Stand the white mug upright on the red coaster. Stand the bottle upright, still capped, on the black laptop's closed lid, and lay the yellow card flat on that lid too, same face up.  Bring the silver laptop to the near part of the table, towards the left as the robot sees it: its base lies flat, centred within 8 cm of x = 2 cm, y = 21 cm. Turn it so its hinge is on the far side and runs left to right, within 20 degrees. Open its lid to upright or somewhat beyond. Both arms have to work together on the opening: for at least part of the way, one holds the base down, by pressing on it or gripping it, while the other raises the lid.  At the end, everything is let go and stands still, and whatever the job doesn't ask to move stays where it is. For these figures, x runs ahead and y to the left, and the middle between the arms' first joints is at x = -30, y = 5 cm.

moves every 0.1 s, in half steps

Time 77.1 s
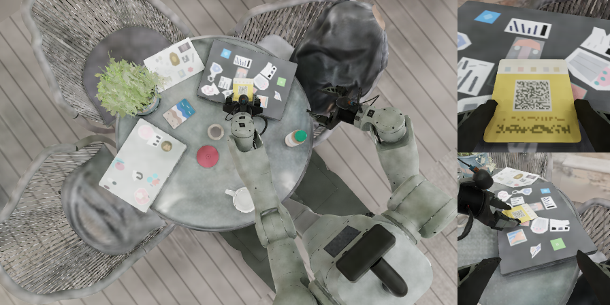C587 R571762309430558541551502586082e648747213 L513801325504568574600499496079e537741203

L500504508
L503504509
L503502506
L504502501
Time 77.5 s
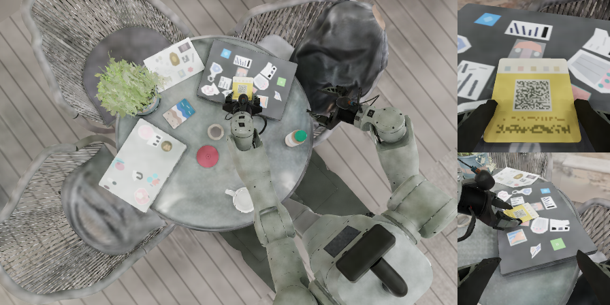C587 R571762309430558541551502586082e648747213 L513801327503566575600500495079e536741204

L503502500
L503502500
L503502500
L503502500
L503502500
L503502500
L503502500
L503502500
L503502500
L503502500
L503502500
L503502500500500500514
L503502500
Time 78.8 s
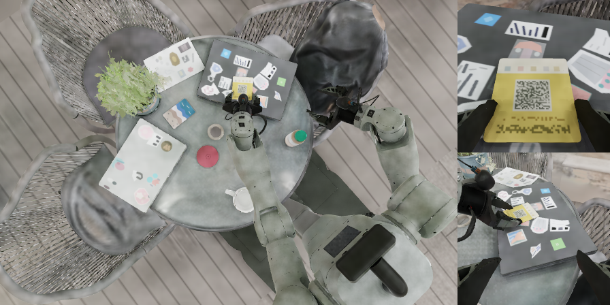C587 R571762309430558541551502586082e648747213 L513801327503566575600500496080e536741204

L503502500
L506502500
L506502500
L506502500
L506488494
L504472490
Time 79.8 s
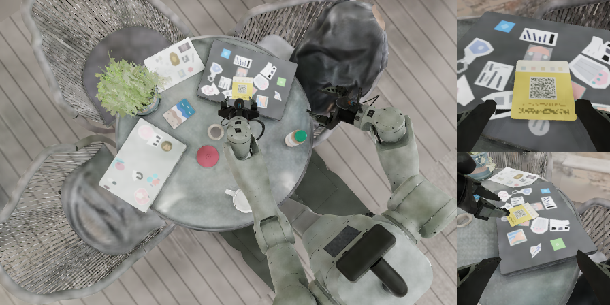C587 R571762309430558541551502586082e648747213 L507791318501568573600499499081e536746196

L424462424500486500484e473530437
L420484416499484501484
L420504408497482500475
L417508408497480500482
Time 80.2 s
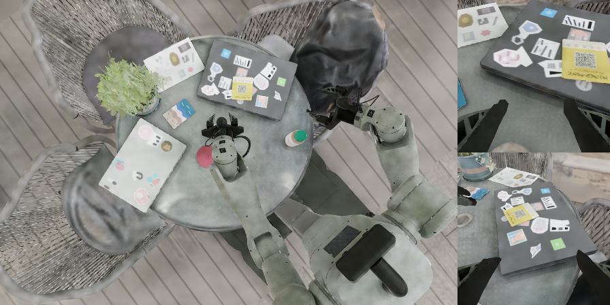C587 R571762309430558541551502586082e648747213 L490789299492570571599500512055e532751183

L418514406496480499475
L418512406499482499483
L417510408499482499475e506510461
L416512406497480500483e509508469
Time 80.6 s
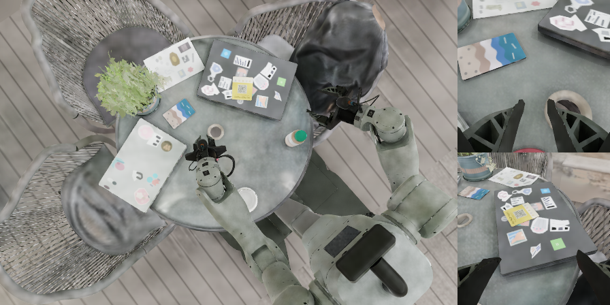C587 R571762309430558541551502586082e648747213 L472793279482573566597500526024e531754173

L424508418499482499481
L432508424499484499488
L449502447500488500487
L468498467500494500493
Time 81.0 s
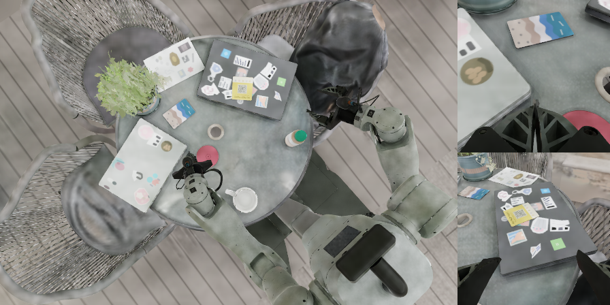C587 R571762309430558541551502586082e648747213 L460796265476575562593500536000e531755168

L487494490
L496492501e510500510
L503490509e511500514
L505490511
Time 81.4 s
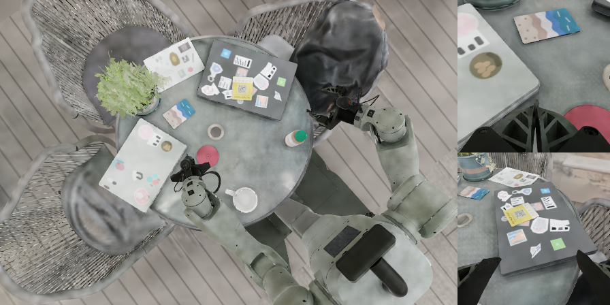C587 R571762309430558541551502586082e648747213 L458796263475575561593501537000e532755168

L503490511
L501490510
L501492507
L501494504
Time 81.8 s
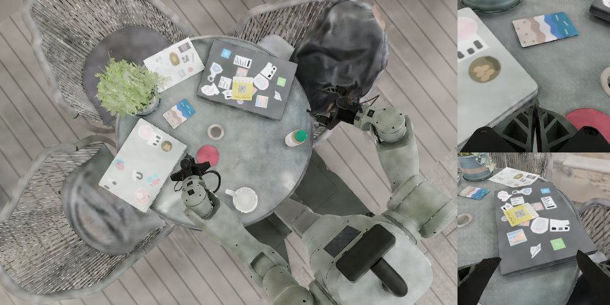C587 R571762309430558541551502586082e648747213 L458795264476574562593500536000e532755168

L503496503
hold
hold
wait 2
L500516500
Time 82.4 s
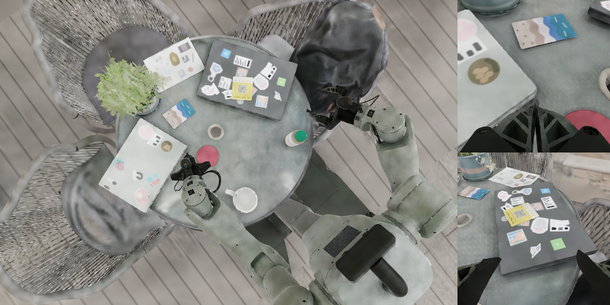C587 R571762309430558541551502586082e648747213 L459795264476574563593500536000e532755169

L500532500
L501548499
L501554499
L494540503
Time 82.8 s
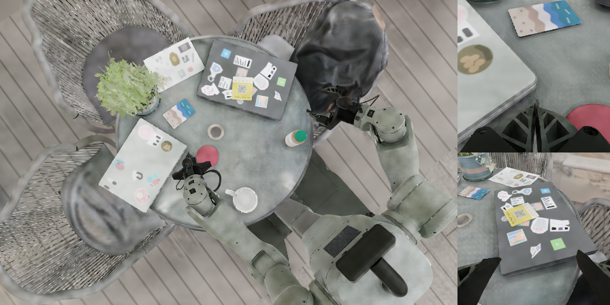C587 R571762309430558541551502586082e648747213 L459804265476574563593500536000e533755170

L486522505e501496524
L483504508e499496525
L490500510
L491498508
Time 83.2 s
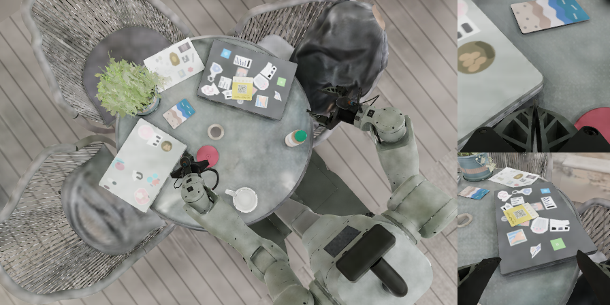C587 R571762309430558541551502586082e648747213 L456806266476574562593500536000e533754173

L491498505
L493498504500498500500
L493500504
L491500505
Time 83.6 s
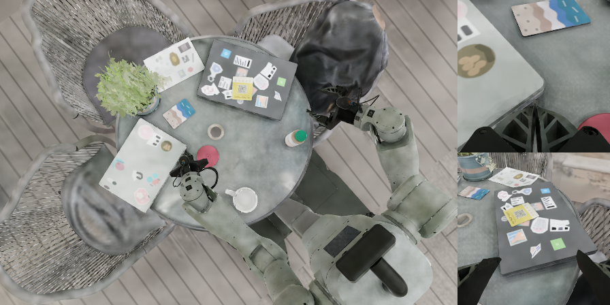C587 R571762309430558541551502586082e648747213 L456806267476574562593499536000e532754174

L489498505
L487498507
L487496507
L484496507500496503500
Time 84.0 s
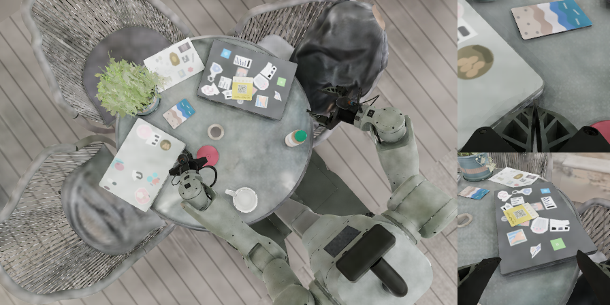C587 R571762309430558541551502586082e648747213 L455806269476574562593499536000e531753176

L483496508500492503500
L481496510499492501500e508494528
L481496510500492500500e506494530
L481496512501492501500
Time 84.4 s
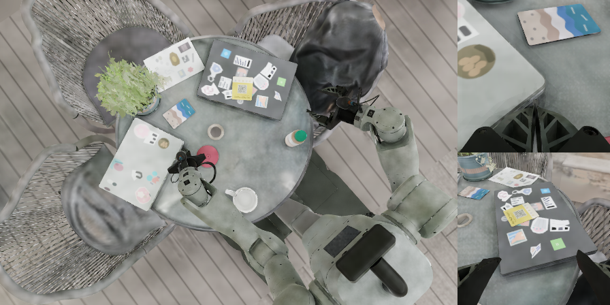C587 R571762309430558541551502586082e648747213 L453805271473575561591499541000e532752181

L483496511500492503500
L484496510501492501500
L483496508501492501500
L481496510499492501500
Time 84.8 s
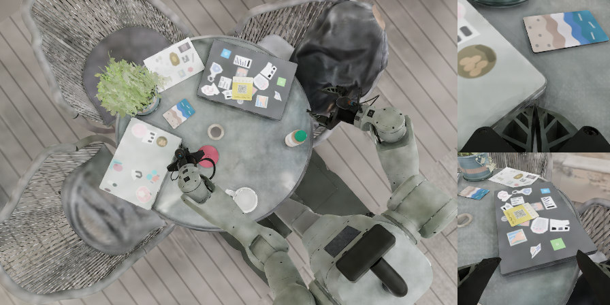C587 R571762309430558541551502586082e648747213 L451805273471574560589499545000e532751184

L481496510499492501500
L481496510501492501500
L480496508501490501500
L481496507500490503500
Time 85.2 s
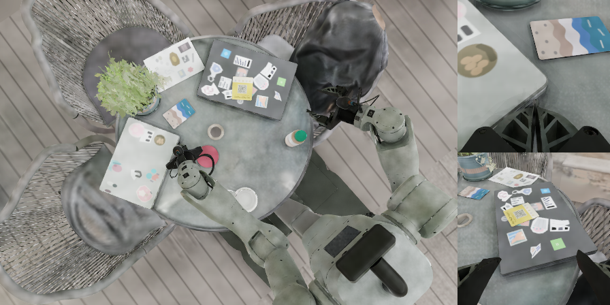C587 R571762309430558541551502586082e648747213 L449805275467574558587499550000e532750187

L483496508499492501500
L483496508499492501500
L480496508500492503500
L480498508501492501500
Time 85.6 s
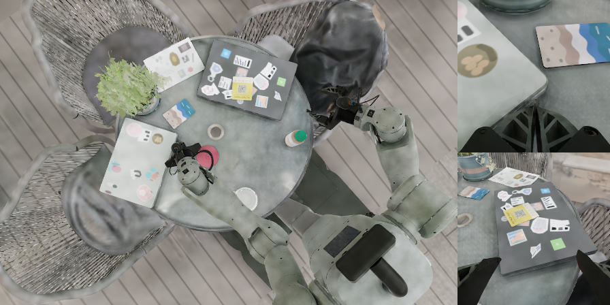C587 R571762309430558541551502586082e648747213 L447805277465575557585500553000e532748190

L481498507500492500500
L481496507499492501500
L481496507500492503500
L480496508501492501500
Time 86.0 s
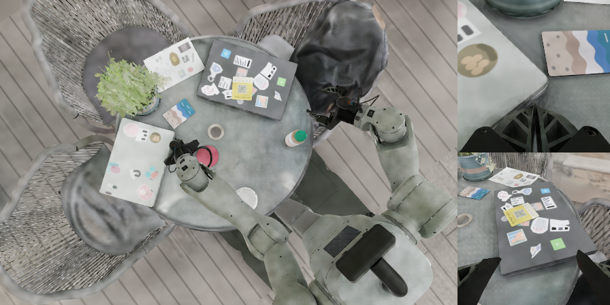C587 R571762309430558541551502586082e648747213 L444805279462575555582499558000e531746194

L481496507500494500500
L481496507499494501500
L480496508500494503500
L480496508501494501500
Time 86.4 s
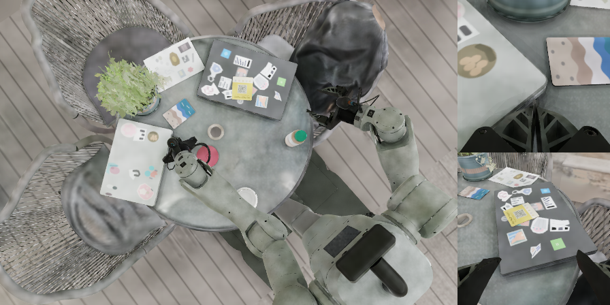C587 R571762309430558541551502586082e648747213 L442805281460575553580499560000e530745196

L480496505501492501500
L479496507500492503500
L479496507499494501500
L500500500500500500500
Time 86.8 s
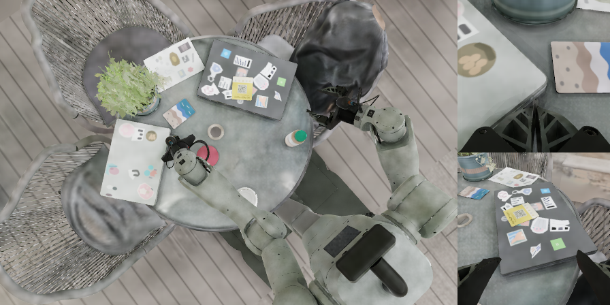C587 R571762309430558541551502586082e648747213 L441806282459575552578499563000e529743198

L500500500500500500500
L499508496
L499504499
hold
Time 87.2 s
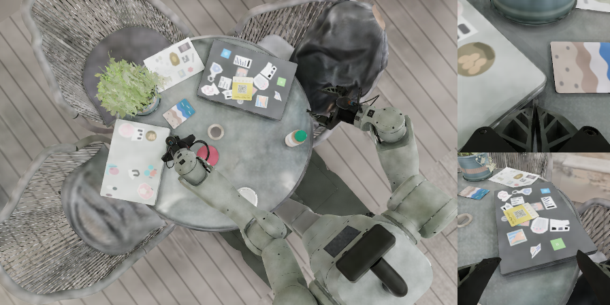C587 R571762309430558541551502586082e648747213 L441806282459575552578499562000e528743198

hold
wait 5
L497500503
L496500504
L494496506501498501500
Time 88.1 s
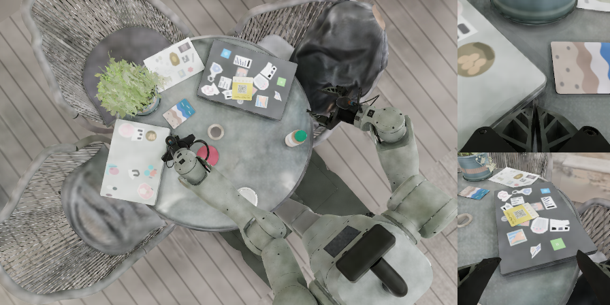C587 R571762309430558541551502586082e648747213 L441806283459575552578499563000e528743199

L493496504
L494496506501496501500
L491496505
L491494505
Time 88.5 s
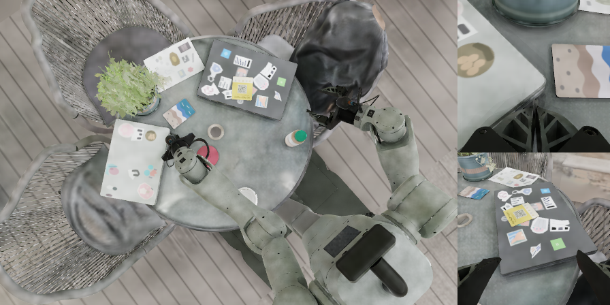C587 R571762309430558541551502586082e648747213 L440806284458575551577499564000e528742200

L489494505
L487494504
L486492503
L483492502e482498495
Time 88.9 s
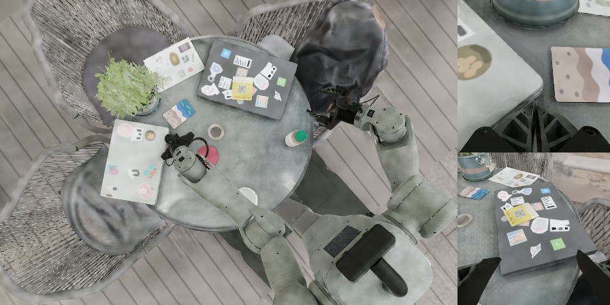C587 R571762309430558541551502586082e648747213 L440806285458575552577499564000e527741200

L483494502e480498494
L482494501
L482494501499498504500
L482492501
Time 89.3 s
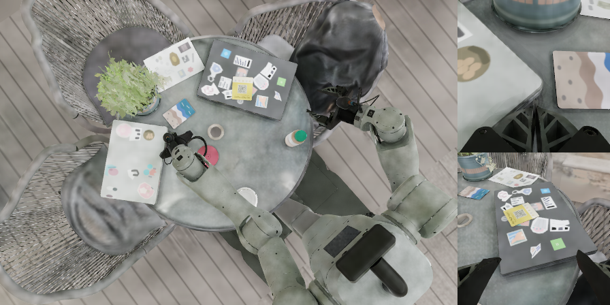C587 R571762309430558541551502586082e648747213 L438806286458575551577499564000e525741200

L482492501
L482492501
L482494501
L482494501
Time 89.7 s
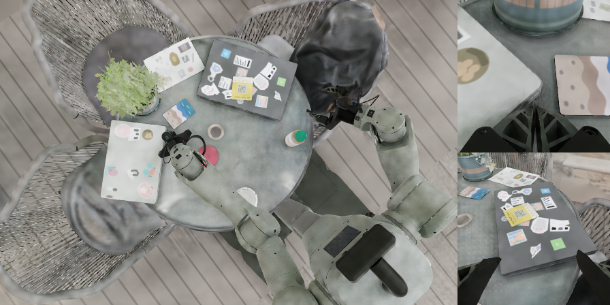C587 R571762309430558541551502586082e648747213 L437806286457575551576499564000e523740201

L482494501
L480494500
L480494500499496501500
L480494500
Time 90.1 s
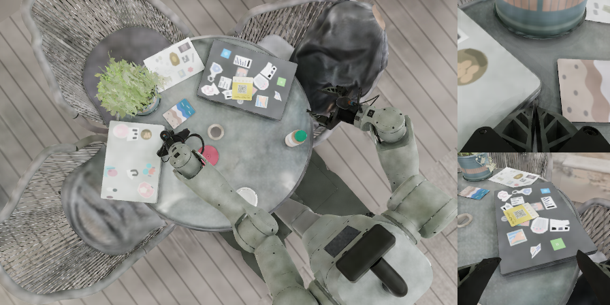C587 R571762309430558541551502586082e648747213 L435806287457575550576500565000e521738202

L480492500e482494495
L480494500e482496495
L480494500
L480494500
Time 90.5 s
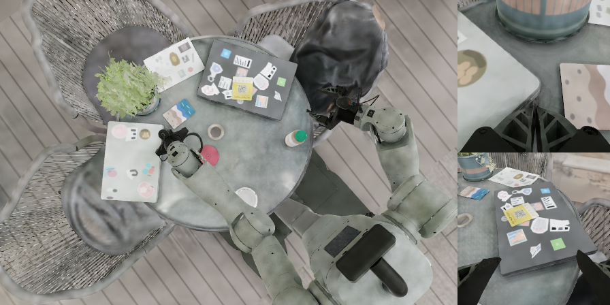C587 R571762309430558541551502586082e648747213 L434806288457575550576499565000e518737202

L480494500
L483494497
L486494497
L487494496
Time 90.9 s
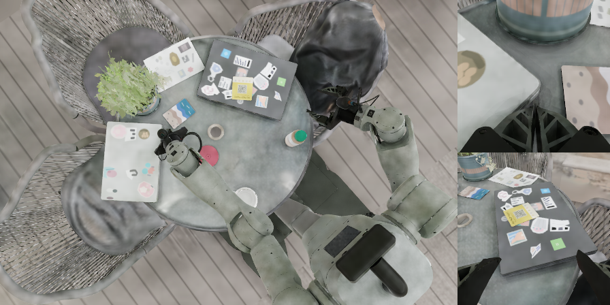C587 R571762309430558541551502586082e648747213 L433806289457575550576500565000e517736202

L487494496
L487494496
L487494496
L489494494
L492496497
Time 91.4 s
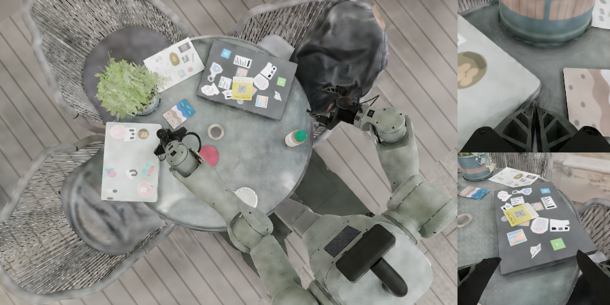C587 R571762309430558541551502586082e648747213 L432805288457575550576500566000e517736202

L494498497
hold
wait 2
R503488494500498500500 L508488500
R503478489501496501500 L517478500
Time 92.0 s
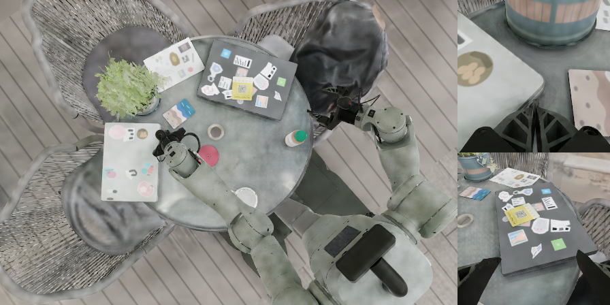C587 R571761309429558541551502586082e648747213 L431804287456575549575501566000e517736202

R508456476503490503500 L527458496504504504500
R512440463501486504500 L537450492505508509500
R522446442504476504500 L536470468509516524500
R528458423506468506500 L533490454512522536500
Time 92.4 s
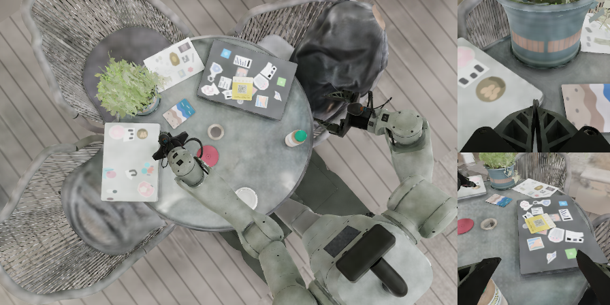C587 R574749298421553530537502593082e654743210 L433791283448563557578509562000e527745193

R534496417504466507500 L534514431509522538500
R534526420504466507500 L534516431509524538500
R530562438499476504500 L532518433509524538500
R521578455500486503500 L531518434508522537500
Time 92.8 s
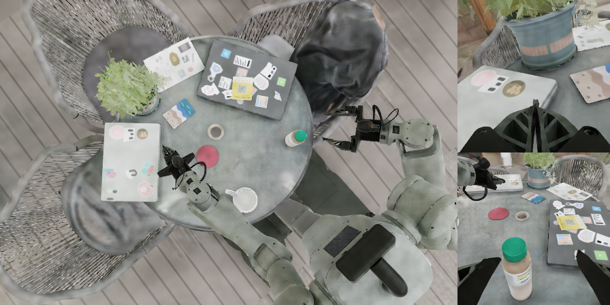C587 R579755284414548514516499599082e658736200 L436789270441539571581530551000e536754173

R513582465497490503500e519470474 L531516437508520534500
R510578471496492501500e523474489 L528512437508520534500
R509570478497492500500 L527512435511516526514
R506558483 L523512431515514516506
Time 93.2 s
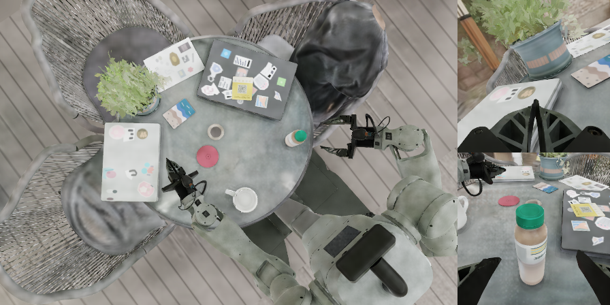C587 R581770279412547509510500600082e660733197 L440787257444516581577545544005e539756158

R504540490499496501500 L523508428523508498507
R503526492e510494504 L524506424527502482500
R500512497e514490506 L528498426534498472514
R500506497 L528498423537496464511
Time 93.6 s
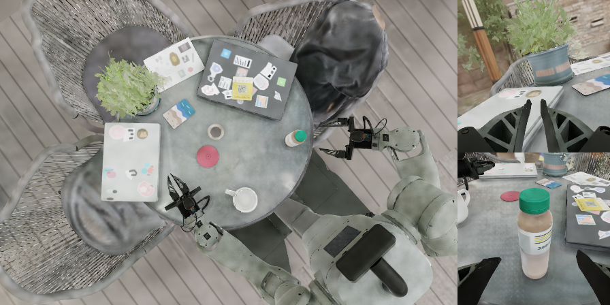C587 R581774278412547507508500600082e661732198 L443785242446503584582524552017e544755150

L530496421539496463516
L530492421539498463512
L530492421540498461517
L530490421540496461512
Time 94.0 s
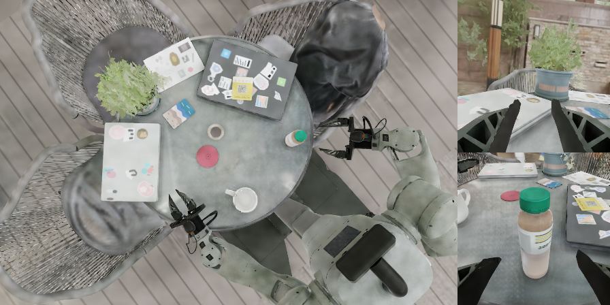C587 R581774278412547507508500600082e661732198 L448780226443492582582486556038e552754145

L527494427539496463516
L524494430539496463511
L511500439539496463515
L502504448537496464510
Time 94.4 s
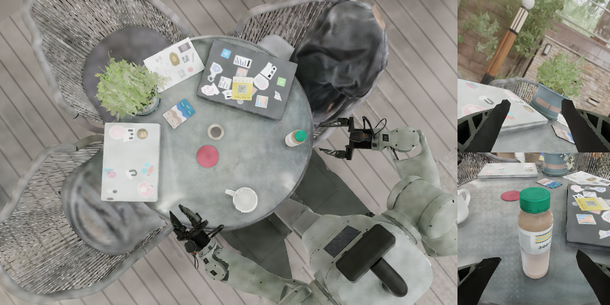C587 R581774278412547507508500600082e661732198 L450778212438485577572450549057e559752143

Re508492503 L488512464528494462507
Re508492503 L479518476521494464500
L466520488516492465500
L453528495513492462500
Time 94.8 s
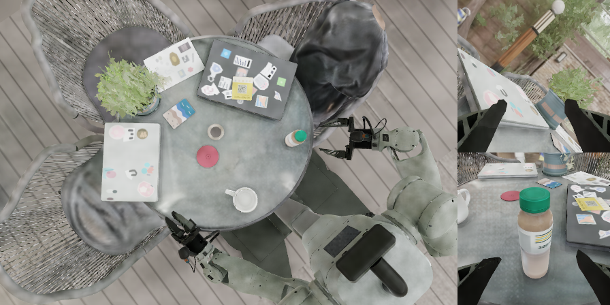C587 R581774278412547507508500600082e662731198 L443782207430493572552427544061e559753145

L445528506515492464500
L438530510515492464500
L436532514515492464500
L433530514515492464500
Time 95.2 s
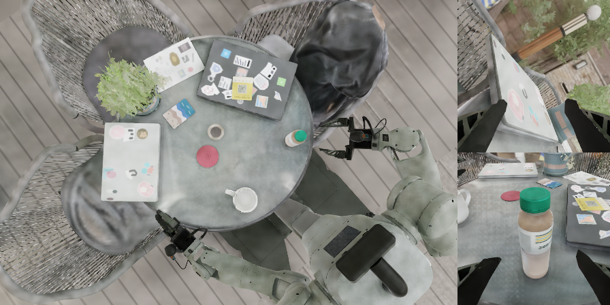C587 R581774278412547507508500600082e662731198 L430790207426508567527412539061e551755150

L435532516515492464500
L433530514515492464500
L435530516515492464500
L433528517516492465500
